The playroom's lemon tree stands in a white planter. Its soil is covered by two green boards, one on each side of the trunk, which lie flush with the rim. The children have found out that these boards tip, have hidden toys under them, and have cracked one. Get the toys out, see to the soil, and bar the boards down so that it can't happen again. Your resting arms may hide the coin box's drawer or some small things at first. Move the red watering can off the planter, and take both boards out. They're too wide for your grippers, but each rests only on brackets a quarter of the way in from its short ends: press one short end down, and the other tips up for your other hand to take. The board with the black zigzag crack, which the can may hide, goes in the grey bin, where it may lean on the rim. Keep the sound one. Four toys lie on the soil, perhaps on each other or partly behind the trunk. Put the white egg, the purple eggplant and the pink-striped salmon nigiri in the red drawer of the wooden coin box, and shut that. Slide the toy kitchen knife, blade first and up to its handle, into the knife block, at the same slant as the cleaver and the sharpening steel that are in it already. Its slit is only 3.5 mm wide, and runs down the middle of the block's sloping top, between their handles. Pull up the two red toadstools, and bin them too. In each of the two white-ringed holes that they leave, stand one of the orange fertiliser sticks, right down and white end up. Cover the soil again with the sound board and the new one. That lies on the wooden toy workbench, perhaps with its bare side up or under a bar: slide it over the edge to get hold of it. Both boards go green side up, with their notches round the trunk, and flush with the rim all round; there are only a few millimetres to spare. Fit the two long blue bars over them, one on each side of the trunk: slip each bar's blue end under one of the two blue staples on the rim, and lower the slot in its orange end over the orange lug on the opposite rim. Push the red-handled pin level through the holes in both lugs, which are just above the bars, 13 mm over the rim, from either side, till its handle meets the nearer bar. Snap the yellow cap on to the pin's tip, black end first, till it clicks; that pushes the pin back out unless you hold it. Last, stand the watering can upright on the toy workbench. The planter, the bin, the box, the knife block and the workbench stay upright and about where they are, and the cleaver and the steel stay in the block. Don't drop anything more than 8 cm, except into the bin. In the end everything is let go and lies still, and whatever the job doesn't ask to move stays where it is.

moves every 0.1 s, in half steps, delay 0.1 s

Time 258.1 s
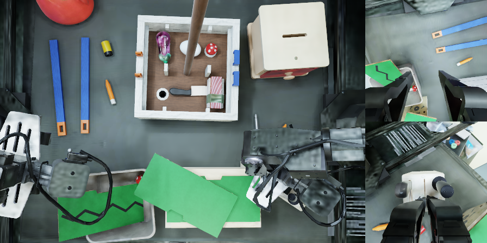C588 R561644220556572458561499579000 L437625237501600499516501599042

R500508500
R500508500
R500510500
R500508500
R500506500
hold
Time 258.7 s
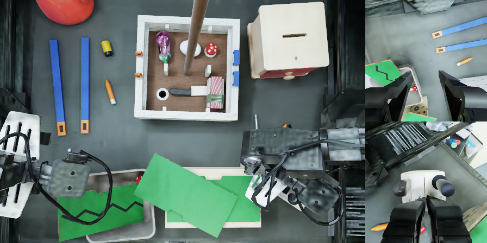C588 R561645220556571458561499579000 L437625237501600499516501599042

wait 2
R500504500
R502508501
R500510500
R500510500
R500510500
R502510501
R500510500
R500510500
R500510500
R502510501
R500510500
R500510500
R500510500
R500510500
R500510500
R499508502
R500510500
R500512500
R500514500
R500516500
R502518501
R502518501
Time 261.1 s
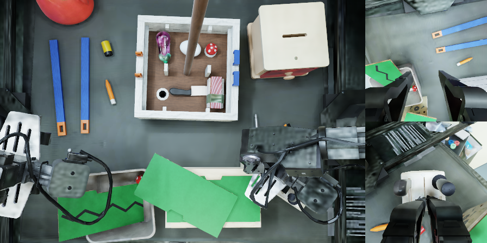C588 R561645220556571457561499579000 L437625237501600499516501599042

R500518500
R500518500
R500518500
R500518500
R502518501
R502518501
R500518500
R502518501
R500518500
R502518501
R502518501
R500518500
R500518500
R500508503
R499496504
R497488503501500498500
R496482502
R493484496
R486486488
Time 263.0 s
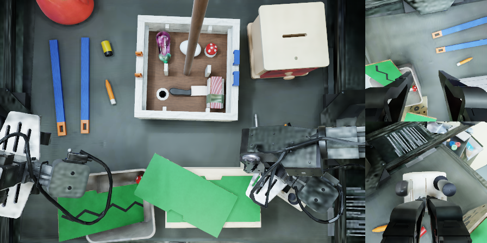C588 R561644220557570457561498579000 L437625237501600499516501599042

R486488485
R486490483
R486490483
R487490484
R489492485
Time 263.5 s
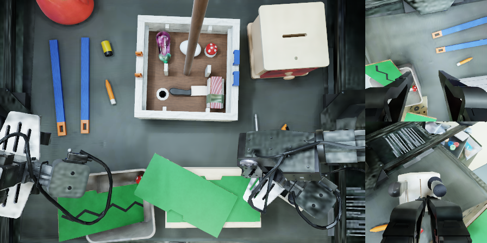C588 R560643218557570457561498579000 L437625237501600499516501599042

R489492485503500503500
R492496488
R495498488
R495498490
R495496493
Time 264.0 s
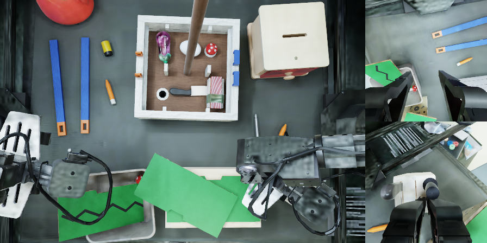C588 R559643216557571458561497579000 L437625237501600499516501599042

R495496496
R497496495
R495496496
R495496496
R495496496
R497496495
R495496496
R495496496
R495496496
R495496496
R497496497
R496496499
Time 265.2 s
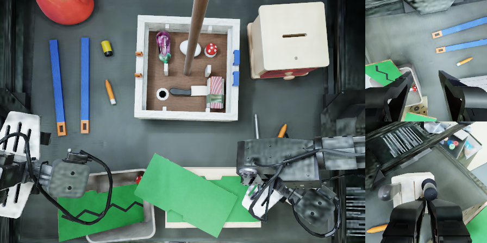C588 R559643216557571458561497579000 L437625237501600499516501599042

hold
hold
R497496500
R497494500
R498494499
R500496500
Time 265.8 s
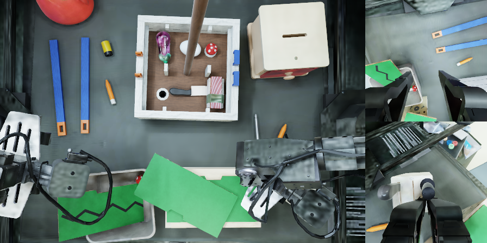C588 R558643216557571458561497579000 L437625237501600499516501599042

R500500500
R503504500
hold
hold
R504502501
R504502501
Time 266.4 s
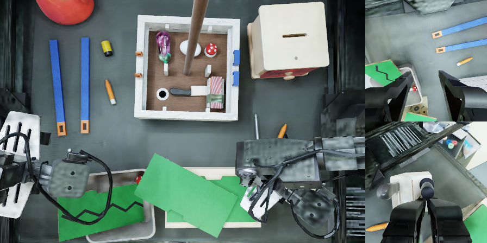C588 R558643216556571458562497579000 L437625237501600499516501599042

R504500501
R504502501
R504502501
R504502501
R504502501
R504500501
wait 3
R503504500
R502506501
R502508501
R500510500
R500508500
R502506501
R502504501
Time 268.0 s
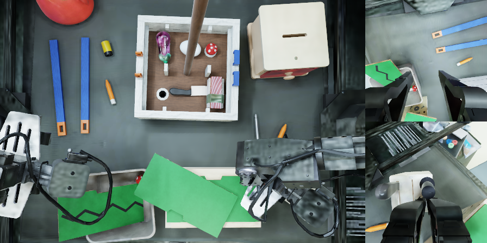C588 R558644216556572458562498579000 L437625237501600499516501599042

R502504501
R502504501
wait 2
R500506500
R500506500
R500506500
R500508500
R500506500
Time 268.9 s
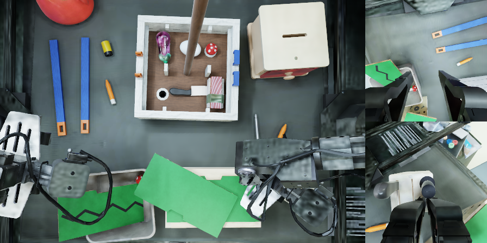C588 R558645216556571458561498579000 L437625237501600499516501599042

R500506500
R500506500
R500506500
R500506500
R500506500
R502506501
R500504500
R500506500
R500506500
R500504500
R500504500
R502506501
R500504500
R500506500
R502508501
R500510500
R500512500
R500514500
R502514501
R502514501
R502514501
R502514501
R502514501
R502514501
R502514501
R502514501
R502514501
R502514501
R502514501
R502514501
R502514501
R500502503
R499492504
R502486510
R507484514
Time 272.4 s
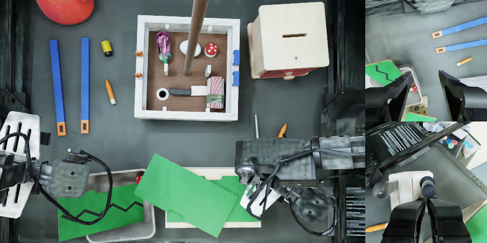C588 R558645216557571458561498579000 L437625237501600499516501599042

R509484521
R512486523
R512490526
R512490523
R510490522
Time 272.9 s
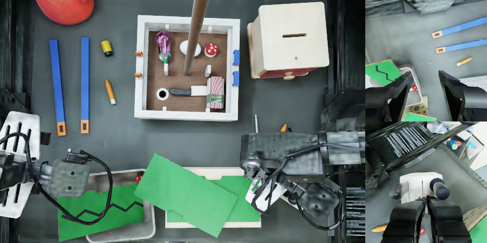C588 R561643219558571459561497580000 L437625237501600499516501599042

R508492518
R508492515
R505492515
R505492515
R505492515
